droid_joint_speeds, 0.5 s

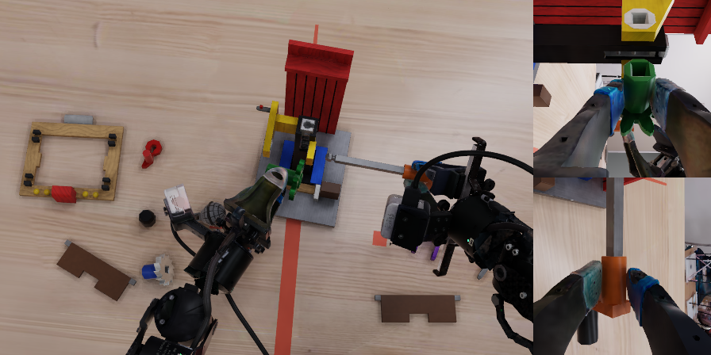R joints 19 52 -52 85 -14 10 -2, 338 -141 126, 66 44 -61, 70 -8 71, 16. L joints 3 0 13 59 -89 -36 14, 321 17 121, 88 -47 0, 1 0 100, 18. Camera 45 9 909, 33 3 -94, 9 -100 0

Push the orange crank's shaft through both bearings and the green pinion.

[0.02, -0.05, -0.01, -0.02, -0.01, 0.01, -0.01, 1.00, -0.11, 0.01, -0.06, -0.13, -0.04, -0.05, 0.16, 1.00]
